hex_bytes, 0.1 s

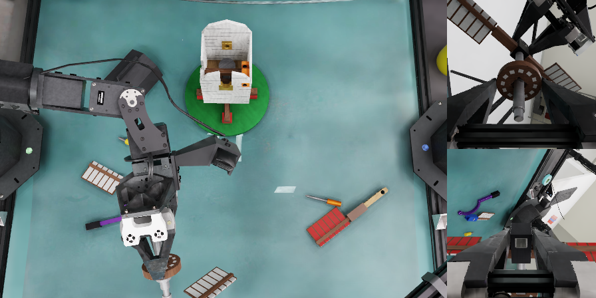R -76 570 -134, -78 60 20, -62 -67 -40, 22. L -92 522 -31, 12 42 -90, 10 -91 -41, 49. Camera 786, -2 98 22, 100 2 0

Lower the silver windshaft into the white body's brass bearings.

8038017FC800800800FFF7FF80381E800800800E63
